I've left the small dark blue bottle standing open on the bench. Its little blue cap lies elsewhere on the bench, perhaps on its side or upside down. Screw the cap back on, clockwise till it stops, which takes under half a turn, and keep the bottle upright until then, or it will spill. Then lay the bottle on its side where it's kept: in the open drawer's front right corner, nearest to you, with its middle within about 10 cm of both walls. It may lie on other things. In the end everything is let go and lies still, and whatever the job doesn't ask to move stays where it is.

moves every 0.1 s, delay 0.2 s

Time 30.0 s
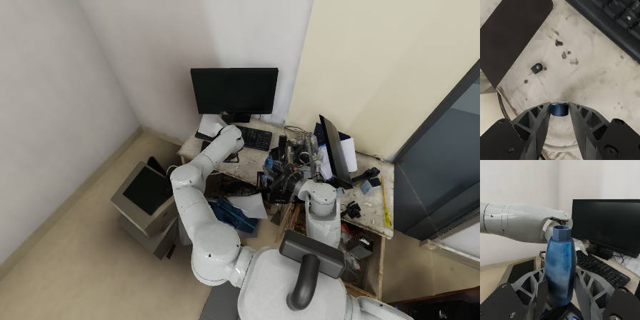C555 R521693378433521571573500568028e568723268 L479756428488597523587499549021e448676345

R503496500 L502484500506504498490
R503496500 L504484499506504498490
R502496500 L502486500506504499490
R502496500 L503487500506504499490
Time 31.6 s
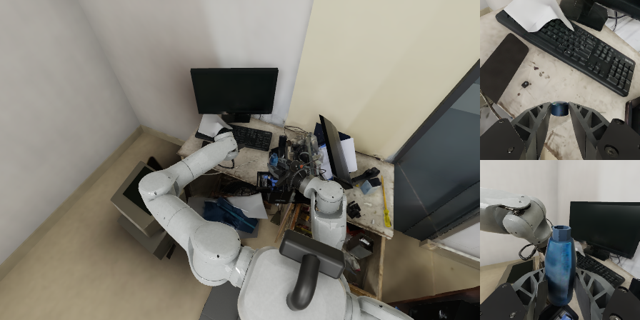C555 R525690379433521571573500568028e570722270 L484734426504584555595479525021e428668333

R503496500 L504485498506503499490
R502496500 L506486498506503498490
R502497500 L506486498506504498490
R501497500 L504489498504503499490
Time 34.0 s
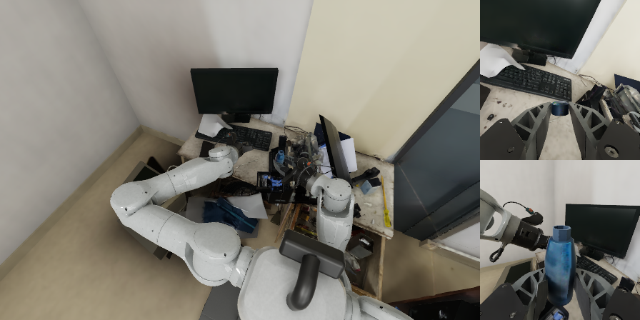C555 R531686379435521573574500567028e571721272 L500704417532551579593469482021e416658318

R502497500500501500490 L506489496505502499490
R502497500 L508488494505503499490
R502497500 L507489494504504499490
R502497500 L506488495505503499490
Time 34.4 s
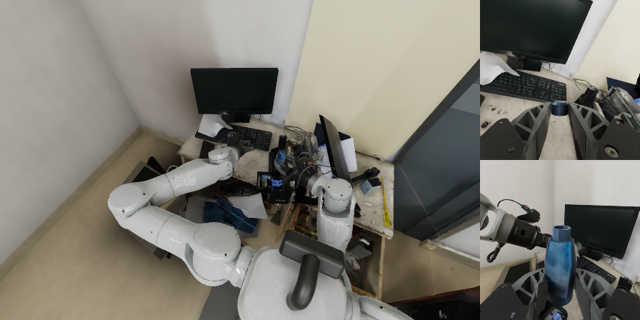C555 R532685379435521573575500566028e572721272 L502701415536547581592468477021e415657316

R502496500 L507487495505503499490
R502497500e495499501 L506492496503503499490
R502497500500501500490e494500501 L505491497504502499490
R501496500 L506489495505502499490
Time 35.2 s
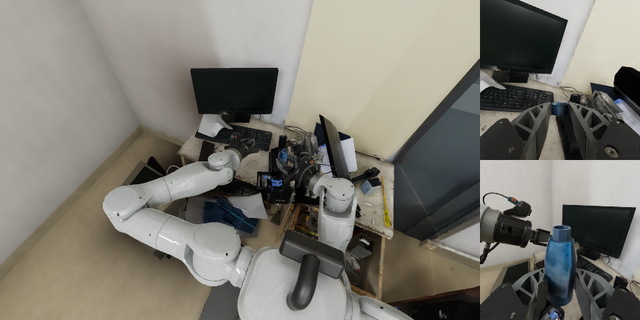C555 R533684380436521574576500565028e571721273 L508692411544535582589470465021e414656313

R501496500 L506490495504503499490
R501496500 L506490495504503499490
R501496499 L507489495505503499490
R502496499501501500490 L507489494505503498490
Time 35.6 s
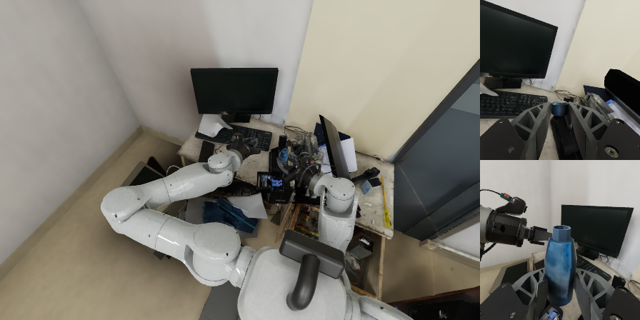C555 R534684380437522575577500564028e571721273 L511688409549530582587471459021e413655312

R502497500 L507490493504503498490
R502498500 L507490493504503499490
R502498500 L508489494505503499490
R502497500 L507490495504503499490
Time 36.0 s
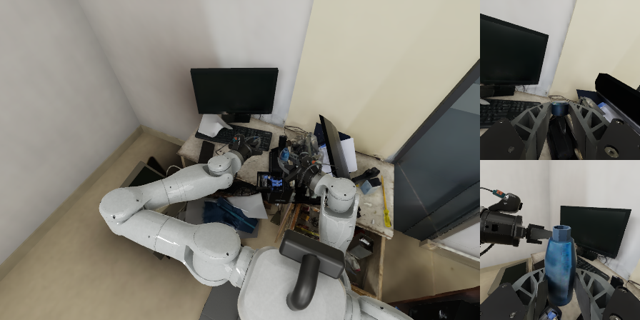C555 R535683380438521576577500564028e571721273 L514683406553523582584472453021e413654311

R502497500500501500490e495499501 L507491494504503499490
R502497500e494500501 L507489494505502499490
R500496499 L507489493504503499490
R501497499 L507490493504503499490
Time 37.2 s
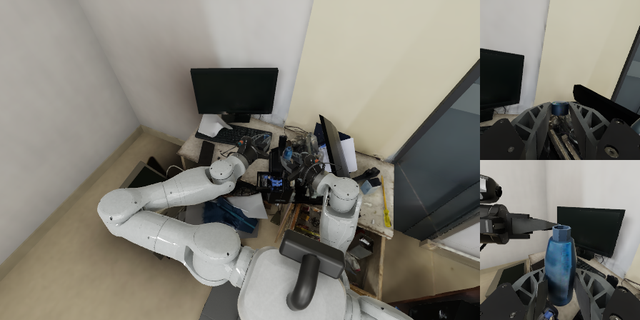C555 R538681380440521577579500562028e570720274 L524670398564505577576479438021e413654310

R502497499 L509490493504503499490
R502497500 L509488492505503499490
R501498500 L506492495503502499490
R501498500 L506492495503502499490
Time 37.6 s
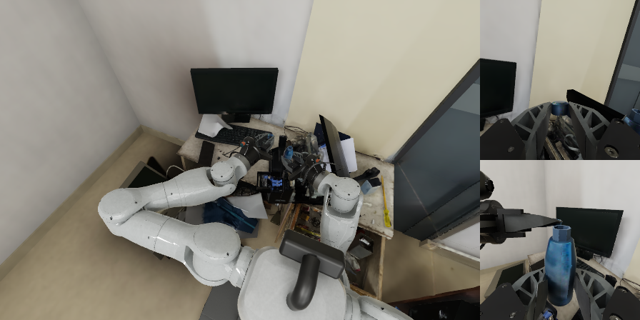C555 R538680380440521578579500561028e570720274 L527667395567500574573482434021e413654310

R501498500 L507489493504503499490
R501498500e496499501 L509487491505504498490
R501497500e495499501 L508487492505503498490
R501496500 L508489492504503499490
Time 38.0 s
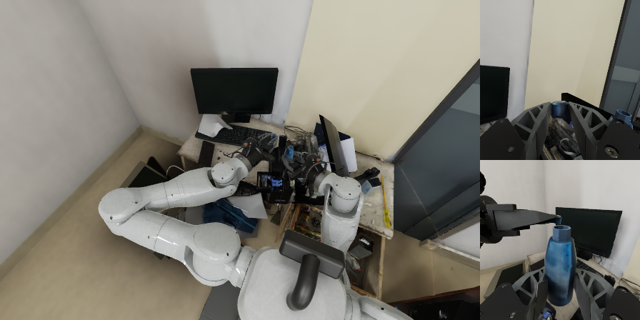C555 R539680380441521578579500561028e570720274 L529663392570496571570485430021e413654311

R501497500501501500490 L509488492505503499490
R501497500 L509487492505503499490
R500497499 L506491494503502499490
R499495499 L506491494503502499490
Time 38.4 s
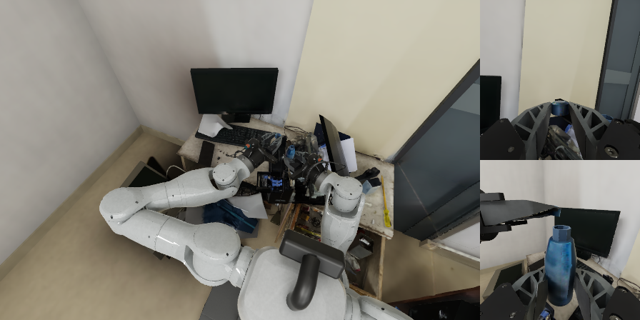C555 R540679380441521578580500560028e569720275 L533660389573491568567488427021e413655312

R499493500 L508490492504503498490
R499491500 L508488491505503498490
R499491500 L507490492504503499490
R499491499 L507491492504503499490
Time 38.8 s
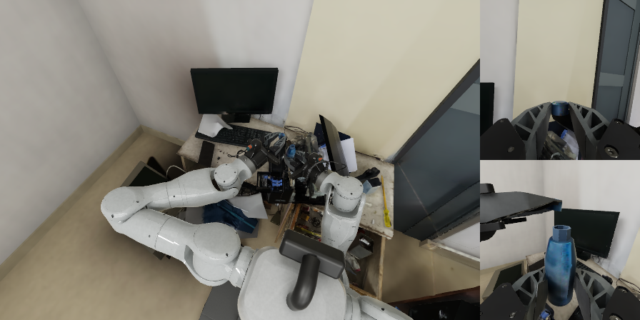C555 R540678380441521578580500560028e570719276 L535657386575486565565491424021e414655313

R499492499 L507490493504502499490
R499492500 L506492494503502499490
R499493500 L505492495503502499490
R499494499e494498504 L504492495503502499490
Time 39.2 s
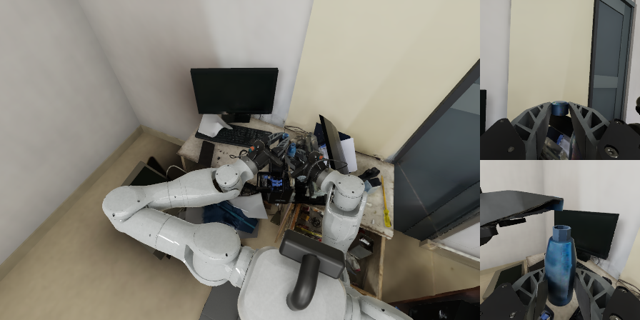C555 R540676380441521578580500560028e570718277 L538654383577483562562494422021e414656313

R499495499e494498504 L504492495503502499490
R498494499 L503494497
R499490500 L508489491504503498490
R499483500500501500490 L513483485507505498490
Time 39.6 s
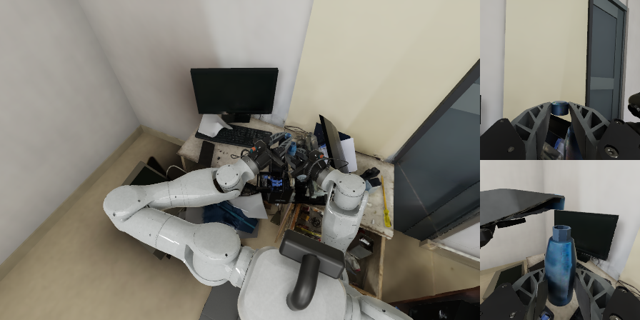C555 R540674380441521578580500560028e568717279 L539652382578481560560496420021e415656314

R499486500 L509488489505503498490
R497491499 L503494497
R500498499
R499498499
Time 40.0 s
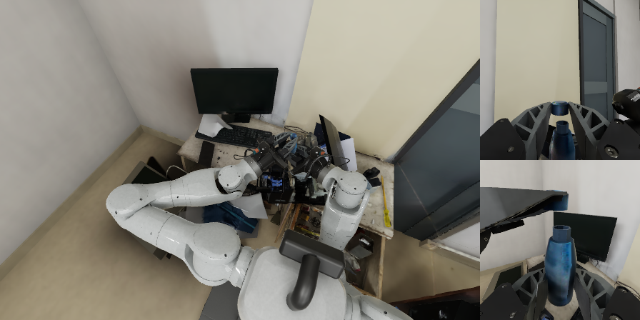C555 R540671380442521579581500559028e567716281 L543648378580476555557500418021e415657316

R499498499
R499498499
hold
hold
hold
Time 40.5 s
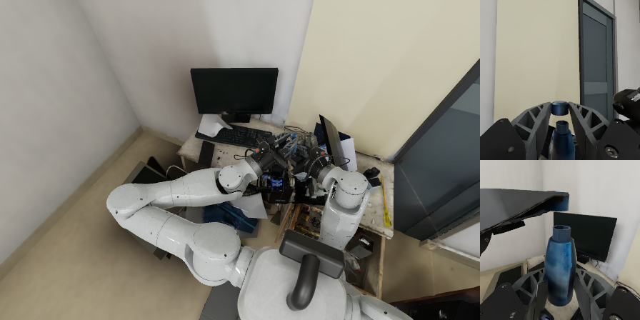C555 R540670380442521579581500559028e566716281 L543648378580476555557500418021e415657316

hold
L501502500
L502503500
L503505500
L502504500
L502505500
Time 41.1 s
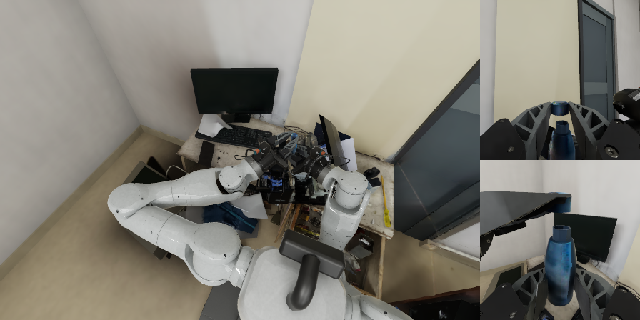C555 R540670380442521579581500559028e566716281 L543648378580475555557500418021e416658317

L502505500
L502506500
L502506500
L501505501
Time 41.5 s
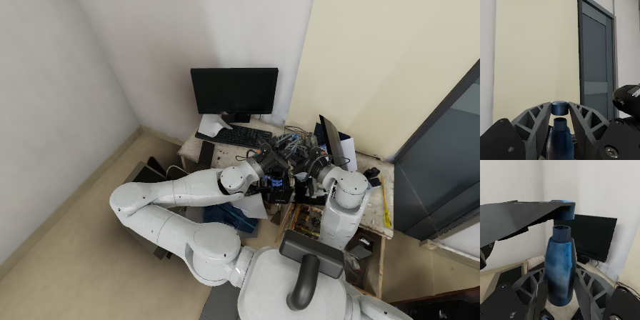C555 R540670380442521579581500559028e566716281 L544649378580475555557500418021e416658318

L501505500
L500506500
L500507500
L500507500
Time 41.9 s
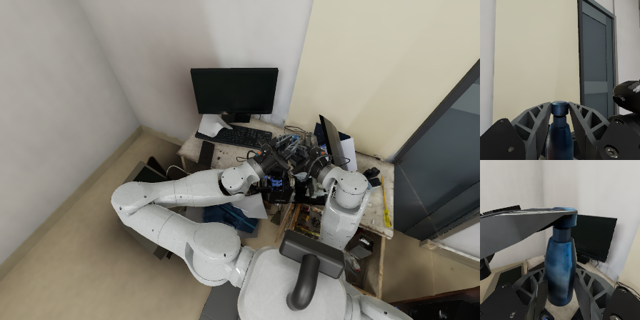C555 R540670380442521579581500559028e566716281 L545651378580475555557500418021e417659318

L500507500
L500507500
L500507500
L500507500
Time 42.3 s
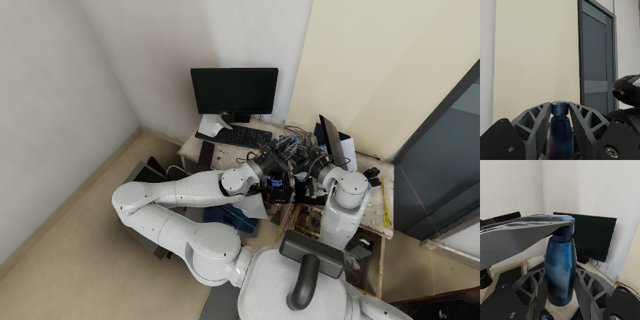C555 R540670380442521579581500559028e566716281 L544653378580475555557500418021e417659319

L501509500
L501510500
L500500500500500500490
hold
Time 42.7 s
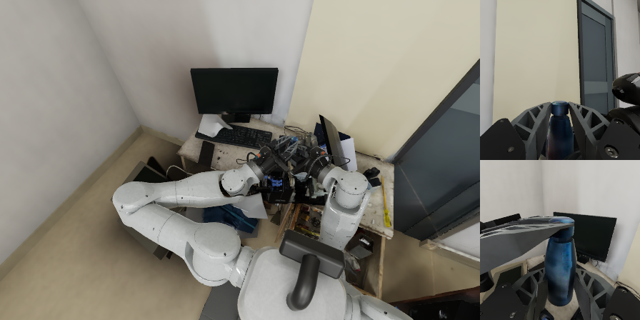C555 R540670380442521579581500559028e566716281 L544653378579473555557501418021e417660319

hold
hold
hold
R499500500500492500490 L500503499499508501490
R498500499500485500490 L500505498498517502490
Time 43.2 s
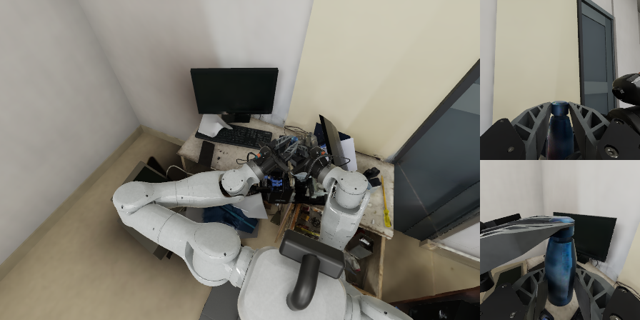C555 R540670380442521579581500559028e568715282 L544653378579473555557501418021e417659318

R500499500500484500490 L498505502499518502490
R501498501500484500490 L498505503500517501490
R502498501500485500490e533486513 L498505503500518501490
R503498502501485500490e536484512 L499504503499518501490
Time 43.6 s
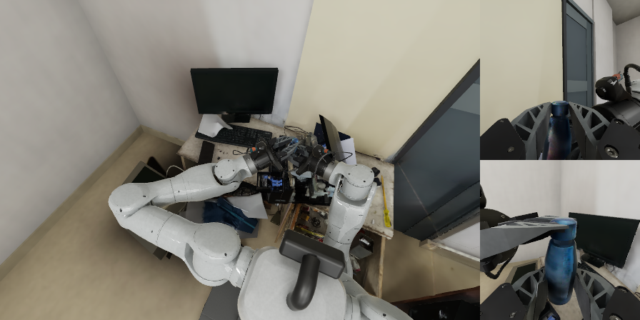C555 R538671379425521562564501577028e576712286 L545653376592475532533500405021e416659318

R504499503501485498490 L499506504499518501490
R504499502500485499490 L499505503500518501490
R504498503500486499490 L500504503500518501490
R504497503500486500490e526474514 L500504503500518501490
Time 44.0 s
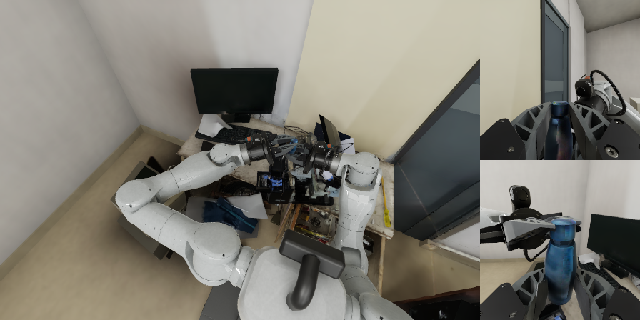C555 R537671378411520541542500591028e587705291 L544654376597475504504500400021e420662323

R504497503500485500490e527471514 L500503503500518501490
R506499503500485498490 L500505503499518501490
R505498503500486499490 L499503502500518500490
R505499504499486499490 L500503502500518501490
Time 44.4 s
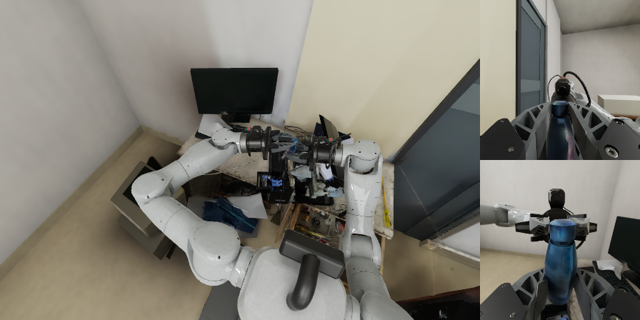C555 R537671377404520518518500598028e595694297 L544654375594475476476500403021e429666333

R505500504499486498490 L500503502500518501490
R505501504500486497490 L501503502500518500490
R506503505499494496490 L502504503500510501490
R508504507499500495490e504473504 L503505504
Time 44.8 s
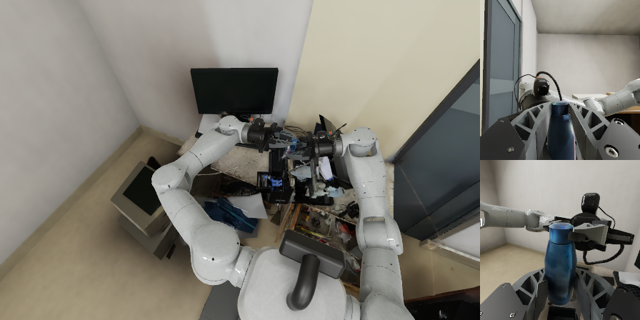C555 R536669376402517494494499600028e603677302 L543653375583475451449501414021e439669342

R504501504 L501503501
R503501503 L501503500
R503500502 L501502499
R503500502 L501502499
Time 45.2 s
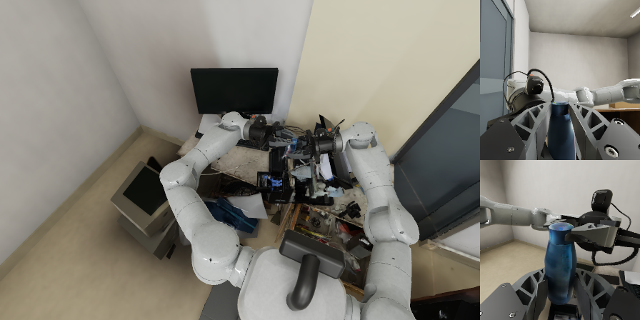C555 R537670377402521493493500600028e605667304 L544654376583476450448500415021e444669344

R503500502 L501502499
R502500502
R502500502
R501500502
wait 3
L500501499500500500514
L500501499500500500514
L500501498500501500511
L499498500
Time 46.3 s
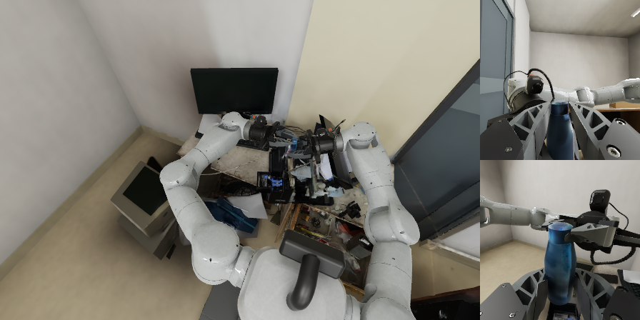C555 R538670378402521495495500600028e605667304 L544655375583476450448499415032e444669344

L500498501
L500498501
hold
R500500500500508500490 L500499501500491499500
R500500501500517500490 L500499501500483500500
R503502497501518500490 L498500498500481501500
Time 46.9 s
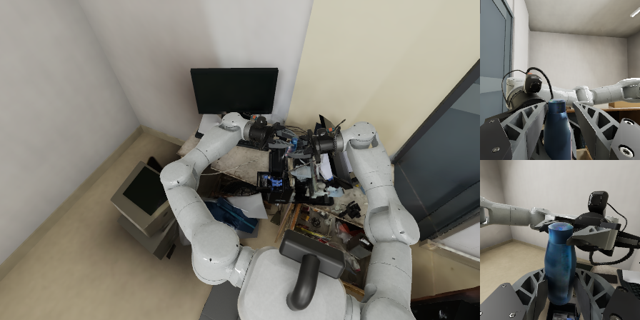C555 R537669379402521500500501600028e608669301 L545654376586475455453500412033e440669342

R501503496501518500490 L500499496500482500500
R501502497500518500490 L499500496500482500500
R501502497500518501490 L499501496500482500500
R501501498500519501490 L500502496500482500500
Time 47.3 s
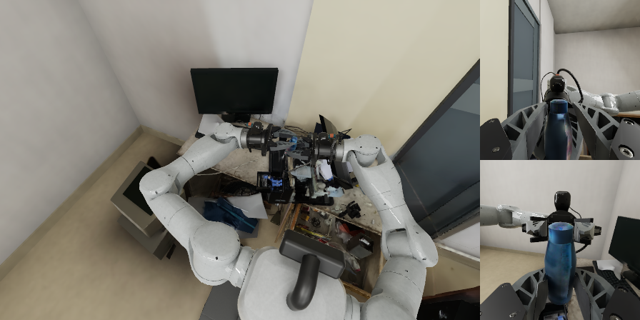C555 R538670380407521528529500596028e620678290 L545654378595476482481500402033e428666332

R500502497500518500490 L501503496500482501500
R500501497500518500490 L500503496500482501500
R500501497500518501490 L500501496500482500500
R499501496500510501490 L501502495499491500466
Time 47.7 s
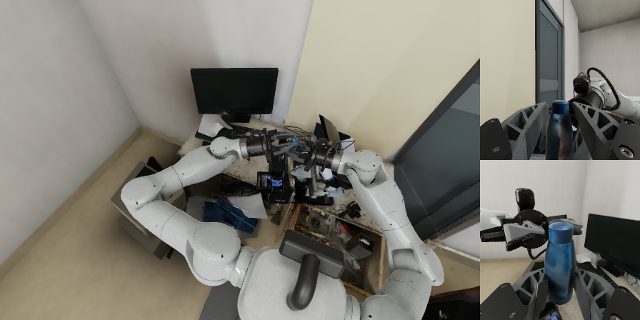C555 R539670381419521555556500583028e623685281 L544654378596476510511501401033e420661323

R498501496 L501502494499499500466
L500502499500500500479
L500502499500500500480
L500502500500500500480
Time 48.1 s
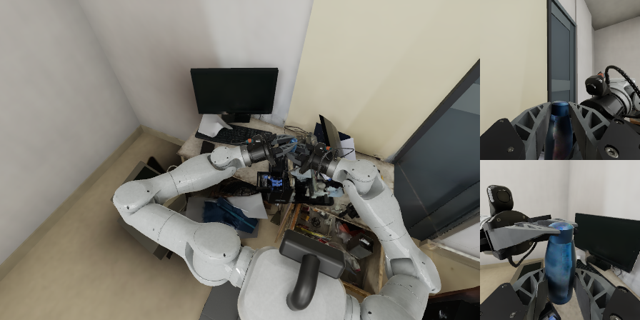C555 R539670380424521561563500578028e623689278 L544654377595476518519500402021e418660320

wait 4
R500499500501492500490 L500501499500508501490
R499499499501483500490 L500502499500517501490
R500498501500481499490 L500500501500519500490
R500497503500481499490 L499500502500519500490
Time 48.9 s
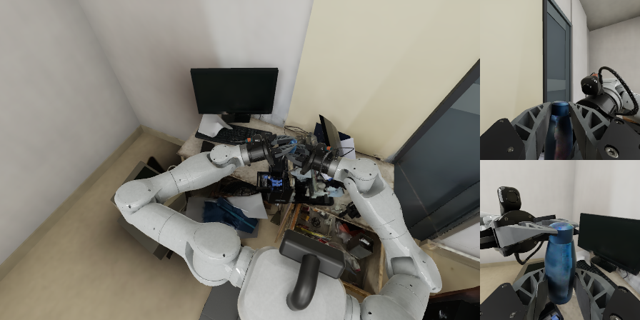C555 R539671378416520551552501586028e623686280 L545655376597476506506500400021e420661323

R500497503501481500490 L499499502500519500490
R500497503501482500490 L500499502500518500490
R500496503500482500490 L500499502500518500490
R500496502500482500490 L499499502500519499490
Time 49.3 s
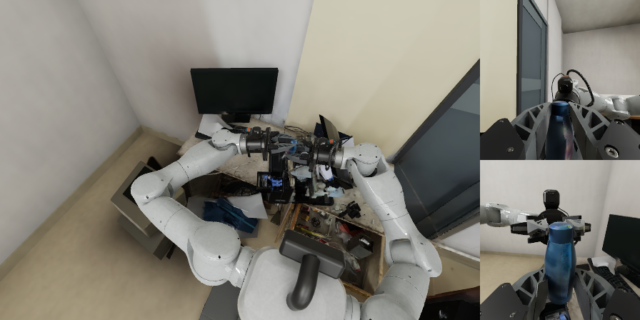C555 R538671377405521524524500597028e620679289 L544655375595476478477499403021e427666332

R500500500500500500490 L500500500500500500490
R500500500500500500490 L500500500500500500490
R499500492500493501490 L498501492500507500490
R500499503 L501499503
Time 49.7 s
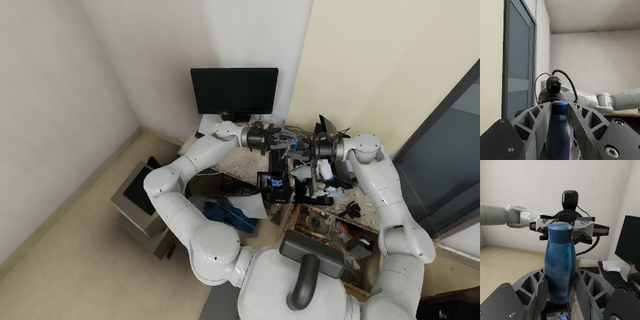C555 R538671376403520511511500599028e616674294 L544655375591476466464499407021e433668337

hold
hold
R499499499500495500490 L499499499500505500490
R499499499500491500490 L499500499500509500490
R499499501500495499490 L500500501500505500490
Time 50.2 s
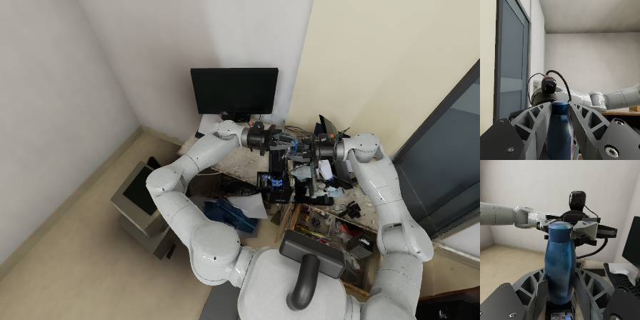C555 R538671376402520507507501600028e615673296 L544655375589476462461499408021e435669339

R499499502
hold
hold
hold
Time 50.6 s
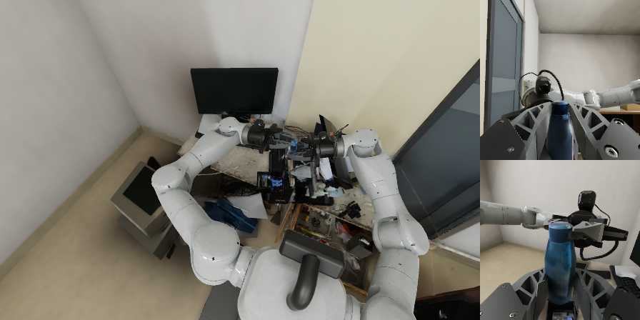C555 R538671377402521503503501600028e612671299 L544655376588475458457499410020e438669341

R499500499500496500490 L500500498501505500490
R499500498500493500490 L500501498501510500490
R500500500500500500490 L500500500500500500490
R500500500500500500490 L500500500500500500490
R500501497 L499501497500504500490
hold
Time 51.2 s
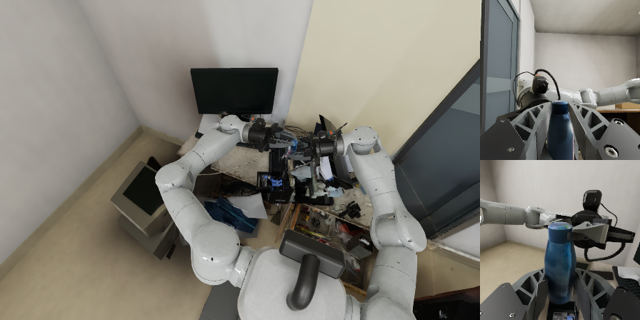C555 R538671376402521498498501600028e610670300 L544655375585476453451499413020e441669343

hold
hold
hold
L500500499500500500520
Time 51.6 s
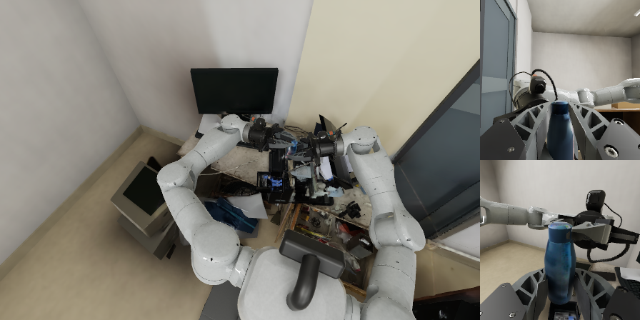C555 R538671376402521498498501600028e610670301 L544655375584476452450499413020e442670343

L500500499500500500520
L500499500500500500515
L499499502
L499499502
hold
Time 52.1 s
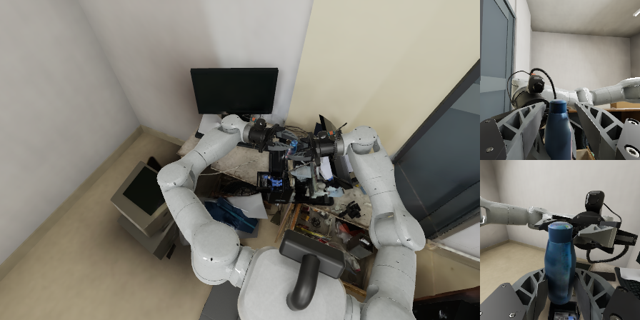C555 R538671376402521498498501600028e610670300 L544656375584476451450499414039e441670343

hold
R503500495500502500490 L497496502
R507500491500503500490 L493493502
R511501488500504500490 L491491502
R510502488500504500490 L491491502
R510502488500504500490 L492491502
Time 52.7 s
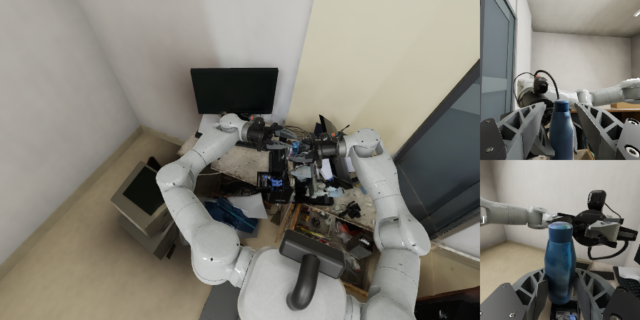C555 R540671373402521502502500600028e615672296 L542654375584476452450499413039e441669343

R510501489500504500490e519501481 L492492502
R510501488500504500490e519500480 L492492502
R511503488500504499490 L491492503
R507502491 L494494502
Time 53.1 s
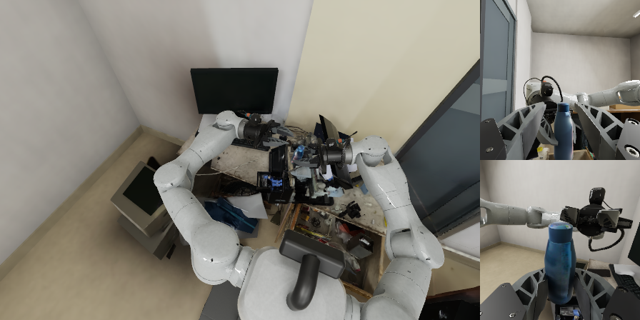C555 R544671369402520508508500600028e621674289 L538651376584476452450499413039e439668342

R504502491500503500490 L495494501
R502501488500505500490 L493493501
R502501485499505500490 L492492502
R502502484499505500490 L493492502
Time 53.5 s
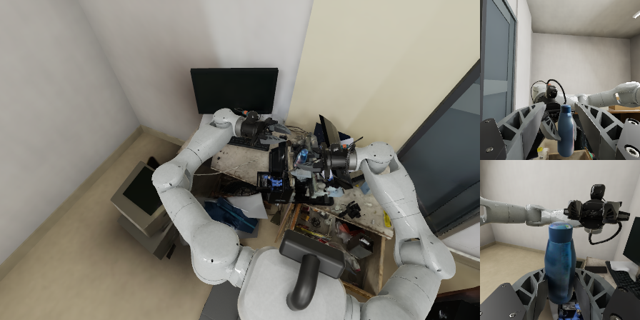C555 R546671365403521513513499599028e627675283 L536648377584476452450499413039e439667342

R502502484500505500490 L493492502
R502502484500504500490 L492493502
R502502485500504500490 L492493502
R502502486499505500490 L492492502
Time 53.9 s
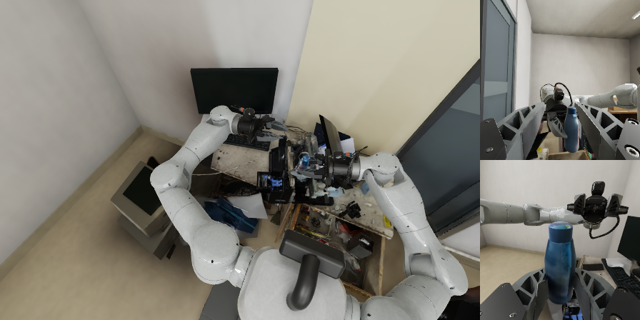C555 R547671359404520520520500598028e631677274 L533646377584476452450499413039e438666341

R501502489499503500490 L495494501
R500501490500503499490 L497496501
R500501490500504500490 L497497500
R500501488500503500490 L497497500
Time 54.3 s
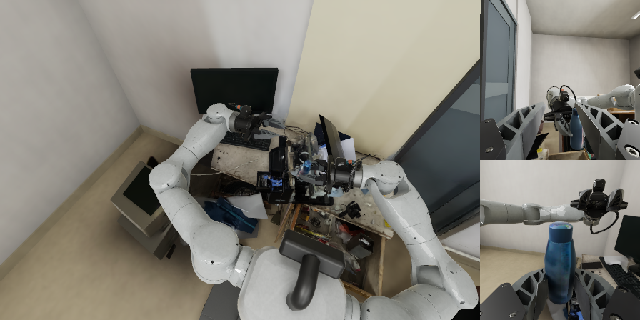C555 R547671355405521525526500597028e634678267 L531644378584476452450499413039e437665341

R500503490499503500490 L498498500
R499501491499503500490 L498498500
R499502492500503499490 L498497501
R500501493 L498497501
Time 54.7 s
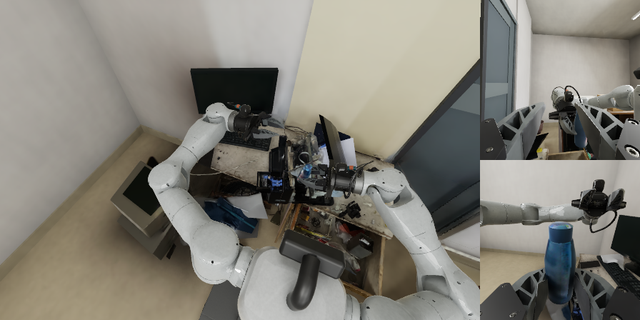C555 R547671351407520529530500595028e636679262 L530643378584476452450499413039e437665341

R500501493499502500490 L499498500
R500501494 L499498500
R500502494500502500490 L499498500
R501502496 L499498500
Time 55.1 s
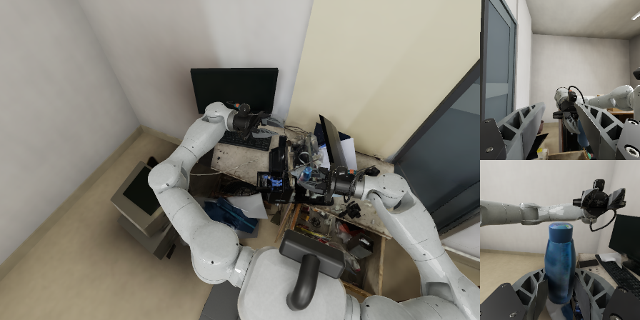C555 R546671348407521532532500595028e637679259 L530643378584476452450499413039e437665341

R500502495500502500490 L498498500
R500501495 L498498500
R500501494499501500490
R500501496500502500490
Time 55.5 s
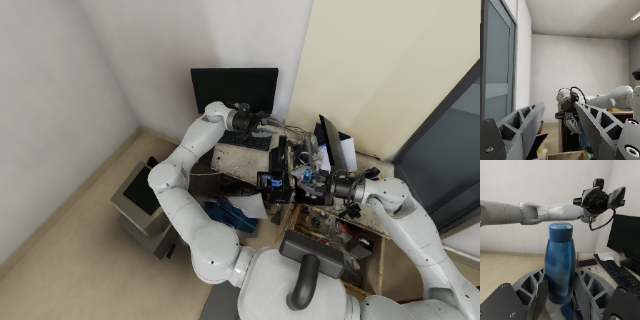C555 R546671346408520534535500594028e637679256 L529642378584476452450499413039e437665341

R500501496 L499499500
R500501495500502500490 L498499500
R500501495 L498499500
R500501494499501500490e500504494 L499499501
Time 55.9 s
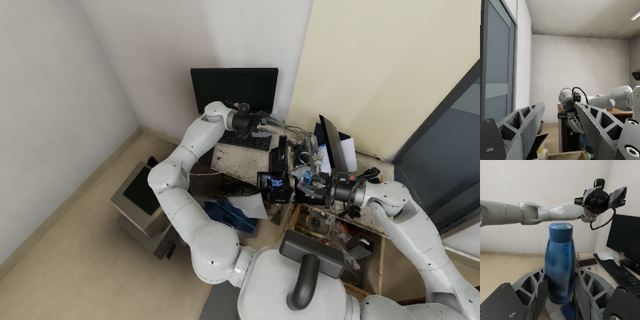C555 R546671344409520536537500593028e638679253 L529642378584476452450499413039e437665341

R500501497e499504496
hold
hold
hold
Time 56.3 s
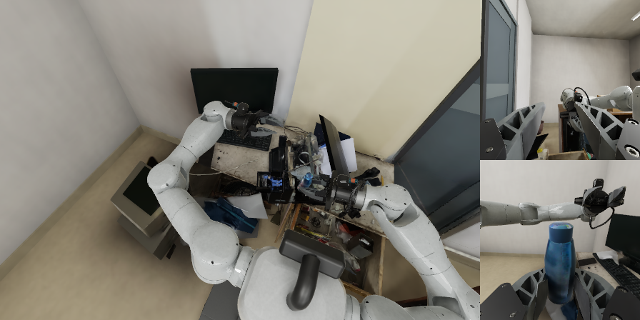C555 R546671343409520537538500593028e638679251 L528642379584476452450499413039e437664341

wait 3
R501504500500501498490e500499499
R505515499499500495490e501498497
R511531498498500490490e502496494
R518546497496500486490e503494491
R525556493494500483490e503493489
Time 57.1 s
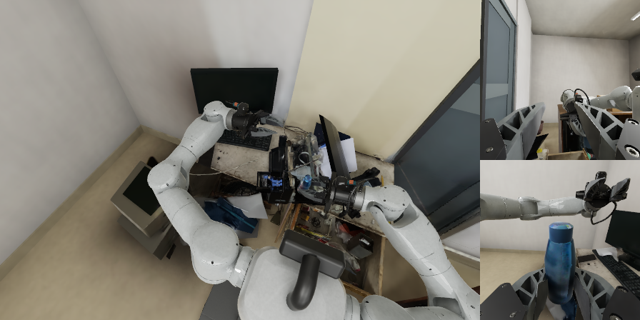C555 R548678343411528537538498592028e638678250 L528642379584476452450499413039e437664341

R534566490493500479490e504492487
R542573484491499477490e504490486
R550575477489500475490e504489485
R559575470487500474490e503489483
